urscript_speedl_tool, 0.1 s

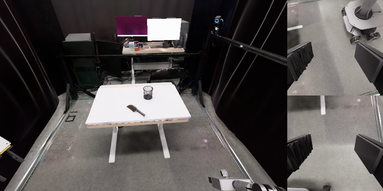R 401 820 355, -2 86 51, 100 2 0, 72. L -574 589 303, 63 76 -13, -20 0 -98, 72. Base. Camera 743, -1 57 82, 100 1 0

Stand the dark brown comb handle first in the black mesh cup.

speedl(in_tool([0.000, 0.000, 0.000, 0.00, 0.00, 0.00]), a=5) # right
rq_move(0) # right
speedl(in_tool([0.000, 0.000, 0.000, 0.00, 0.00, 0.00]), a=5) # left
rq_move(1) # left
set_base([0.047, 0.009, -0.09])
